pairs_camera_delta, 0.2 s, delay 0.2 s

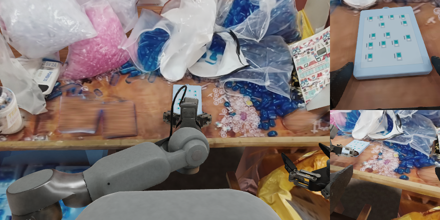R 328 94 809, -27 -56 78, 96 -23 17, 100. L 71 7 1075, 4 -25 97, 100 6 -3, 96. Camera 864, 1 -61 -79

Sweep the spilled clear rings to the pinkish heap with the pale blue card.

L: position x=+0 y=+0 z=+0 rotation rx=-0.5 ry=+0.3 rz=+0.4 grip=+5
